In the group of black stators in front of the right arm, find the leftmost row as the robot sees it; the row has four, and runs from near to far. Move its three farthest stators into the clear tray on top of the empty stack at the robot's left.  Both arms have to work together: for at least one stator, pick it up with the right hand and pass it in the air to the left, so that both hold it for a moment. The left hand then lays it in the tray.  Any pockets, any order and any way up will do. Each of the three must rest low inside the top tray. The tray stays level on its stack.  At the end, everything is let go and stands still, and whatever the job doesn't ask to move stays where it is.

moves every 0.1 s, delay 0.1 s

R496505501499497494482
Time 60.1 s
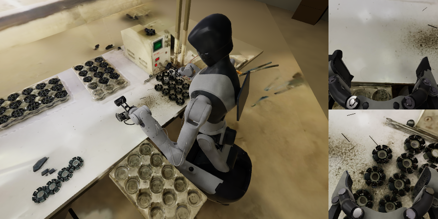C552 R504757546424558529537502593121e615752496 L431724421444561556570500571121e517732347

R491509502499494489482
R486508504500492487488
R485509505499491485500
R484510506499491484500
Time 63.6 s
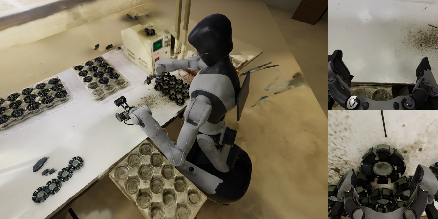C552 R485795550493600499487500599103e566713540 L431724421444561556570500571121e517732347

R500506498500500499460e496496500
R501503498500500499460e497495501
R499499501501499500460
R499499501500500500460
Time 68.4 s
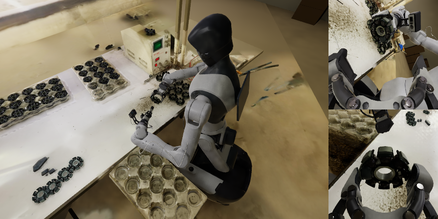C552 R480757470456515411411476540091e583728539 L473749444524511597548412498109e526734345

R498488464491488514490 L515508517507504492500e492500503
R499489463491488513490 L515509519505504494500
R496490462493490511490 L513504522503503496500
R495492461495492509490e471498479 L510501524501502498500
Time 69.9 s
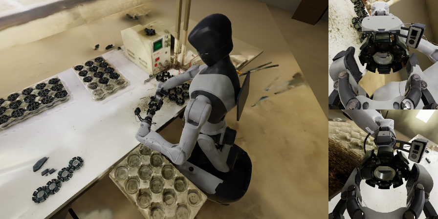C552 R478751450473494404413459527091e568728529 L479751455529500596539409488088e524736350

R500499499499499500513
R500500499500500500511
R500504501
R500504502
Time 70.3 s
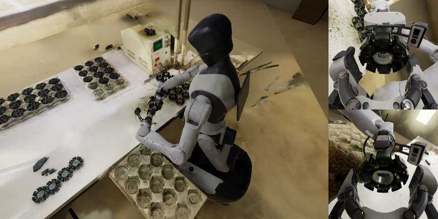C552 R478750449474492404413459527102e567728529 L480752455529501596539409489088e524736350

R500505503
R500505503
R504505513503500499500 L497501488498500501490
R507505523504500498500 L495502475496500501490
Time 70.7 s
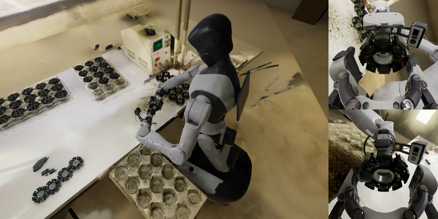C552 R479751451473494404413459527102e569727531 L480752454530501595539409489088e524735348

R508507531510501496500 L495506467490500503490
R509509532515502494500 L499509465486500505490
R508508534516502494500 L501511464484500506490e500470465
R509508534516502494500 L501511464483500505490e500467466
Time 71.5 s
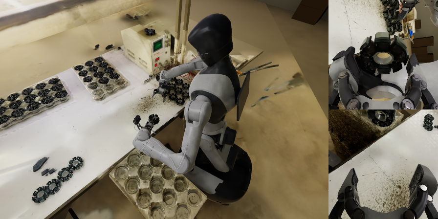C552 R486759476472538412407467516102e579715547 L480759426527543586551418525088e525716327

R510509534517502494500 L502510464484500506490
R510509533517502494500 L501510464484500505490
R509509533517502493500e502472512 L501511463483500505490
R509508532517501493500e499469511 L501510463483500506490
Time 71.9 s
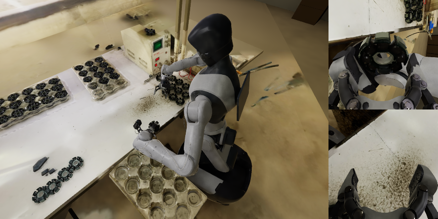C552 R490764488474560424404473512102e582707552 L481764411523564574557430543088e528707321

R509509534518501494500 L501510464483500506490
R509509533517502494500 L501510464483500505490
R510509532517502493500 L501509464484500505490e510483492
R509509532517501493500e495471504 L501509464484499506490e510482492
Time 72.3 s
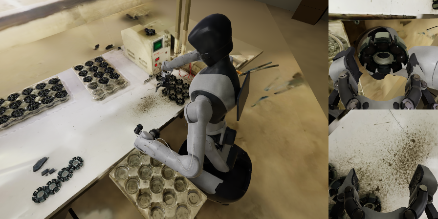C552 R493768500478577440403479509102e582699555 L481767399519579558561444556088e532702318

R509508533517501494500 L501510464483500506490
R508508533518502494500 L502510464483500505490
R509508531517501493500 L501509464484500505490
R510508531517501493500e489474498 L501509464484500505490
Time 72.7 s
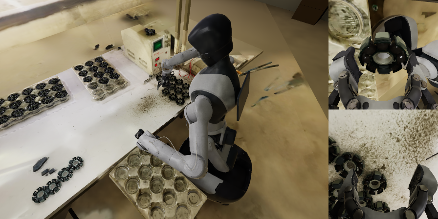C552 R497772514485591461401487508102e580690556 L482772384512592538565464567088e536696316

R509509533518501493500 L501509464484499505490e506482495
R509508532517501493500 L502509465484499505490e504480495
R504504518510500496500 L502505477489500503490
R504506515508500497500e489483495 L501506481491501503490
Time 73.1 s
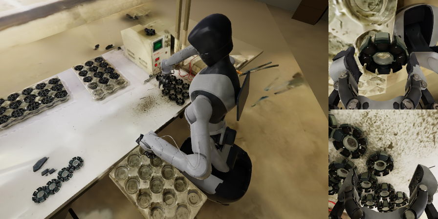C552 R501775526493598482400495508102e576682555 L483775371506598518566483573088e539691314

R505508518510501496500e487481493 L499508479490500504490
R505508520511501496500 L501508479491500503490e498488498
R502504512506500498500 L501505487494500501490e496488498
R502506506503500499500 L500506490496500501490
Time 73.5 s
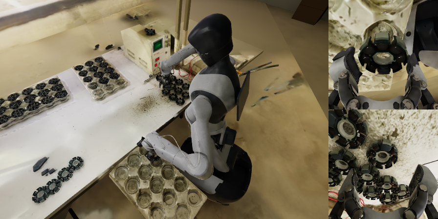C552 R503778532498600494400498509102e572678553 L483778364502600507567494574088e540689314

R501508505503500499500e490491494 L498509493497500501490
R502510504503500499500e488489492 L500510493497500501490
R501507505503499499500 L499508494497500501490
R500505504 L500507495
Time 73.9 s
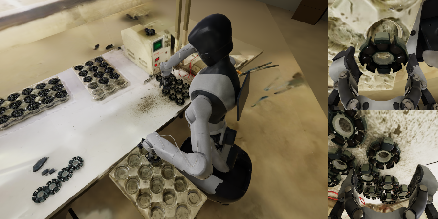C552 R503781533499600497400499509102e569676551 L483781362501600503567497574088e538687314

R500505503501500499500 L499506495
R502506503e491492493 L499506494498499501490
R502506503502500499500e489490492 L499506494497500501490
R501503505503500499500 L500505495
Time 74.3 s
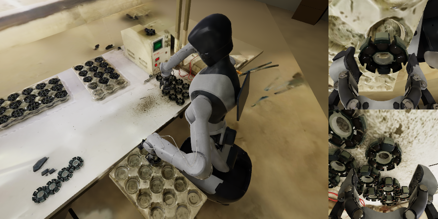C552 R504784535500600499400500509102e567675550 L483783361500600501567499574088e538687314

R499501502 L499503496
L498501497
L498500498
L499500498
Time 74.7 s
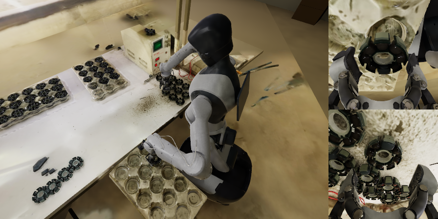C552 R504784535500600500400500509102e565675548 L483784360500600500567500574088e536687314

L499500498
L499500498
L499501498
L499501498
L499500498
L498500498
L498500498
L498500498
L499500499
R501510500 L500511500499499500490
R501520499 L502522502
R502528497 L502529501
R502530497 L501531500500499500490
R502519498e491506493 L500519498
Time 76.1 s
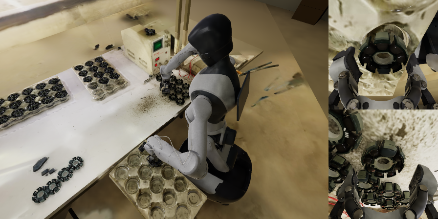C552 R504792535500600500400500509102e564678548 L484793361500600500566500575088e532687315

R501511499e492499494 L500509498
R498506501 L498507500
R498504501501499500460 L499505500500500500514
R500503499500499500460 L499502500500500500512
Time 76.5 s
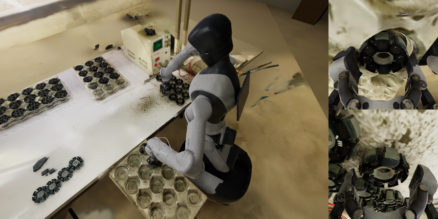C552 R504796535500600500400500509096e561680546 L484798360500600500566500575088e528687315

R500501499500500500460 L498500500500500500510
R500501499500500500460
R500501499499500500460 Le503503500
R500501499499500501460 Le503503500
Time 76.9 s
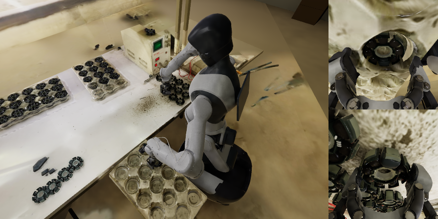C552 R504796535501600500400501509088e561680546 L484798361500600500566500575098e527687315

hold
R500492499 L500492499
R500483499 L500483499
R499471501 L499473501
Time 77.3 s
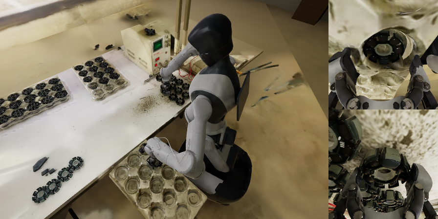C552 R505794534501600500400501509088e562677546 L484795360501600500566500575098e531688315

R497465502e505472501 L499468500
R496476501e502480499 L498480500
R496490502 L499493500
hold
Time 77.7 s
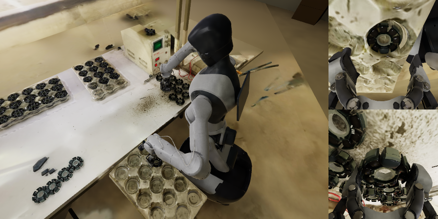C552 R504786535500600500400500509088e563671546 L483787361500600500566500575098e536687314

hold
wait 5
R497496490496499501490 L500497508504500499510
R495493481492499503490 L500493516509500498510
R494490473488499505490 L497489522513499498507
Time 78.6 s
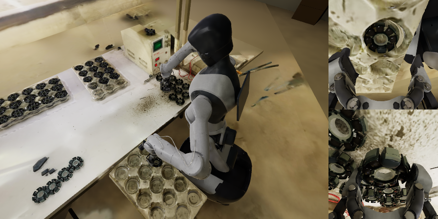C552 R504785532499600496400499508088e564671547 L485786363502600504566496575104e536688314

R494489471486499506490 L495488524515498497500
R493488469486498506490e507497504 L495487525515498497500
R492488469486498506490e505498503 L495487525515499497500
R493488469486498505490 L495487526516499497500
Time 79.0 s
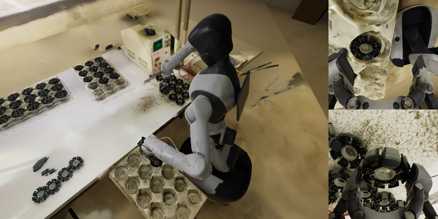C552 R501781519492597477400493506088e567671549 L485781373507596525565476572108e538690314

R493488469486499505490 L495488525515498497500
R493489468485499505490 L497488525515499496500
R494490468485498506490 L498488526516499496500
R494490468485498506490 L496489526515499496500e497511503
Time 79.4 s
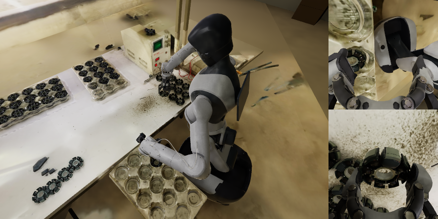C552 R498775506486589457401486504088e568672550 L484776384512588547562456565108e537692315

R494489468485499505490 L497489526515499496500
R493489468485499505490 L497488526516499496500
R494489468486498505490 L498488525515498496500
R494490468486498505490 L498489525515499496500
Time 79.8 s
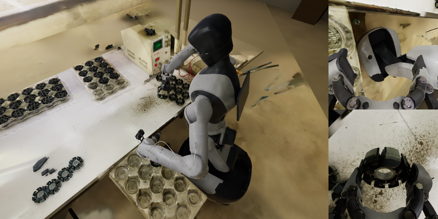C552 R495770491480575437402479505088e569677551 L483770396517572567557437553108e535696316

R493489467485499506490 L498488526515499496500
R493489467485498505490 L497489526515499496500
R494489467485498505490 L498488526515499496500
R492489467485498505490 L498489526515499496500
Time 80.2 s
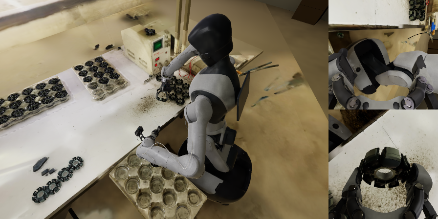C552 R492766480477561424404473507088e568682550 L483765406520556580553425539108e532698317

R494489466485498505490 L498488526515500496500
R493489466485498506490 L498488526515500496500
R494489466485498505490e494526493 L497488526515499496500
R494490466485498505490e494528491 L497488526516499496500e499529513
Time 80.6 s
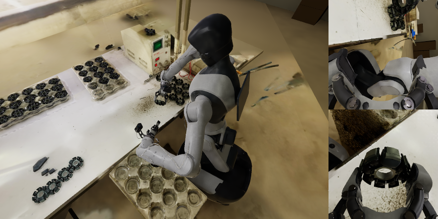C552 R489760465476540412406466510088e564690547 L483759418522533592548414519108e528705321

R493488466484498505490 L498488526516499496500e502533516
R494489466485498505490 L498488528516499496500
R494489466485498505490 L498488528515499496500
R494489465485498505490 L499490529512499496500
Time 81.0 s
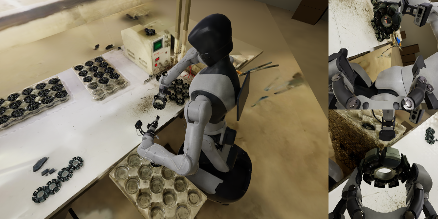C552 R487756454476521405409462515088e561699543 L483755427522513597543410502108e528715326

R493489465486498505490 L501492529509500497500
R494491465488498504490 L503495529506500498500e506526520
R494493465491498503490e491523478 L504497529503500499500e507525520
R496496478495499501490e496515487 L502497518502499500460
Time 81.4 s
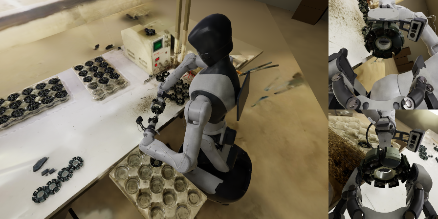C552 R484752439478503402411459519088e556707535 L484752440522501597539408492108e529724333

R498497491 L499497507501500501460
L499501501500500500460
L500501500500500500460
L500501500500500500460
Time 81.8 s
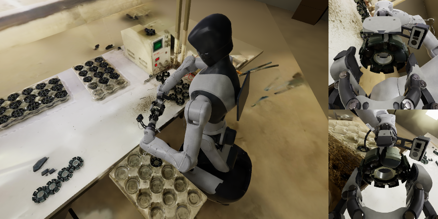C552 R483752437478501402411459519088e556710533 L484751441522500598540409491085e530727335

L500501500500500500460
hold
hold
R500499500499500500516
R500499500500500500516
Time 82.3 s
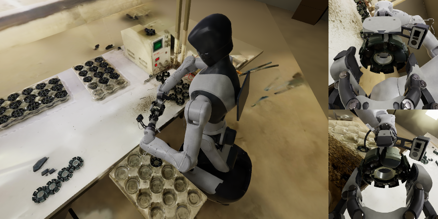C552 R483752437478500402411459520088e556710532 L484751441522500598540409491085e530727335

R500499500500500500514
R500503501
R500503502
R500503501
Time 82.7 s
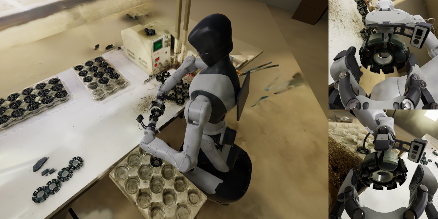C552 R483750437478499402411460520102e556709534 L484752441522500598540409491085e530726334

R501503501
R504504511503500500500 L497500488498500501490
R506505522504500500500 L494501476496500501490
R509510530510500499500 L493506467490500503490
R512513531515500498500 L493510464486500504490
R513513531517500497500 L494511463485501504490e502477482
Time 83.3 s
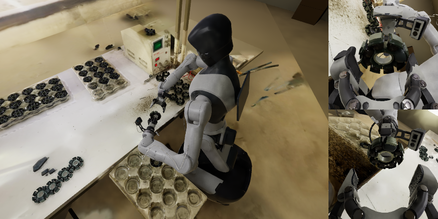C552 R487753445479510403410459515102e559705539 L482754430522512597543410502085e529720329

R513512532517499497500 L494512464484501504490e503479485
R513512532517499498500 L493511464484500504490
R513512532517500498500e517483518 L493510464484501504490
R514512531517500497500e518485516 L494511464484501504490
